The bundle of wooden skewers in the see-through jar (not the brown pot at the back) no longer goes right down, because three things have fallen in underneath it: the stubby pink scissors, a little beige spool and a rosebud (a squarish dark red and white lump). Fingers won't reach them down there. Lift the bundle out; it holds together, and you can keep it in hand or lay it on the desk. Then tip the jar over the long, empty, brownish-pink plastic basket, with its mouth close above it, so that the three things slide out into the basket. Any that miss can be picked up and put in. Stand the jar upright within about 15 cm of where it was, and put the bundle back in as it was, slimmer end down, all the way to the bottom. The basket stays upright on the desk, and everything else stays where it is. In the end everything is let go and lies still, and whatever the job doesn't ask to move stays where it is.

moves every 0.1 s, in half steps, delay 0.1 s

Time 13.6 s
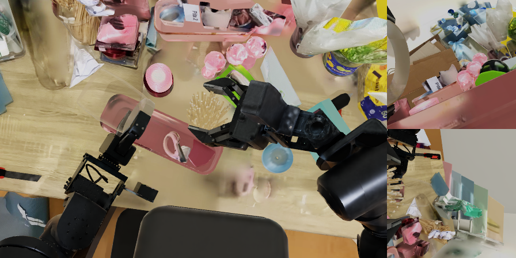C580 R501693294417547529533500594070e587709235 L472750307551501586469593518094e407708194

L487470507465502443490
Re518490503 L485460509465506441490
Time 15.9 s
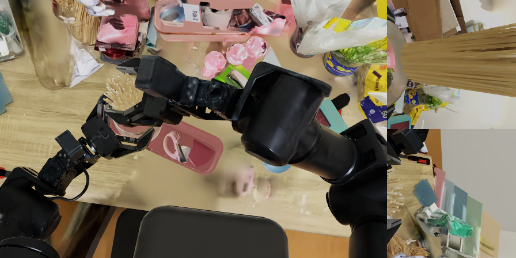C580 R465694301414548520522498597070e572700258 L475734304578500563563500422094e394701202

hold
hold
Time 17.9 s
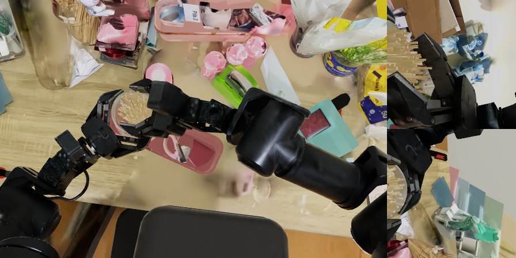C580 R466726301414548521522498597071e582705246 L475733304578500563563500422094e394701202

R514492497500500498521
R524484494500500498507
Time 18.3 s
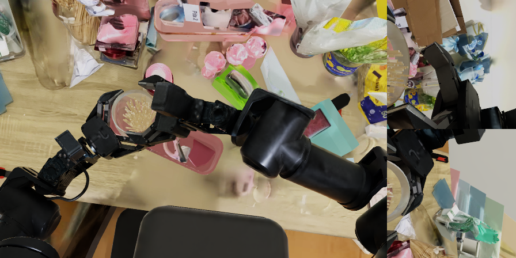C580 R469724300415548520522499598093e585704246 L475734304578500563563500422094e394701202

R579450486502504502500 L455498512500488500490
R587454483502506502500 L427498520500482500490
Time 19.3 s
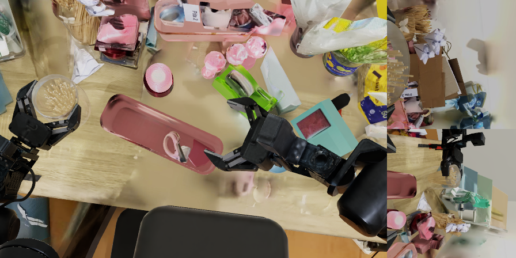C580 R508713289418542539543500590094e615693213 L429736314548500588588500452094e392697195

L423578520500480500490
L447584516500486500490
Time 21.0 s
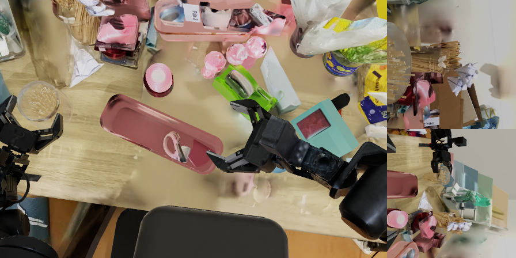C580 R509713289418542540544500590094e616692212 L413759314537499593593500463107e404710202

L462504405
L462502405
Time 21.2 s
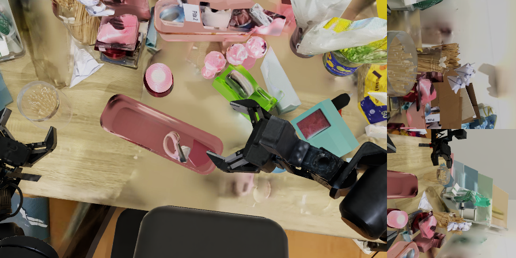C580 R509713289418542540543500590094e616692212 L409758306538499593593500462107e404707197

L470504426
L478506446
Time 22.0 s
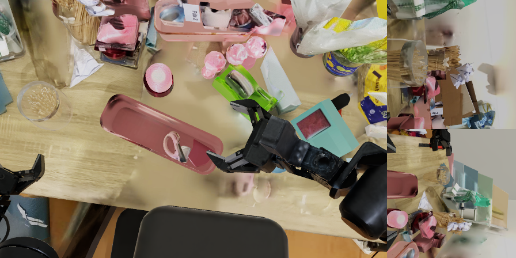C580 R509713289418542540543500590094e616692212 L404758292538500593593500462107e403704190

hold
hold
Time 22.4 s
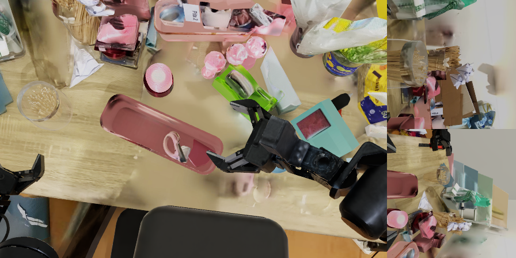C580 R509713289418542540543500590094e616692212 L404758292537500593593500463107e403703190

hold
hold
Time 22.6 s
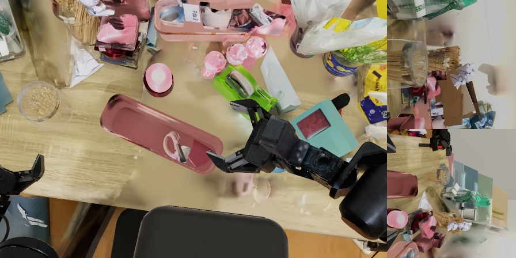C580 R509713289418542540543500590094e616692212 L404758292537500593593500463107e403703190

hold
hold
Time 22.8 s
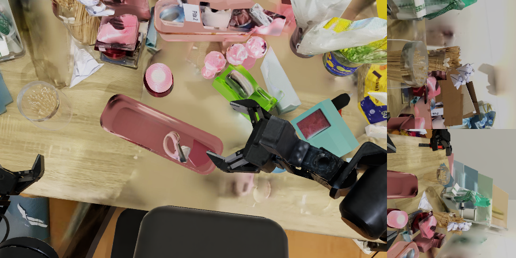C580 R509713289418542540543500590094e616692212 L404758292537500593593500463107e403703190

done
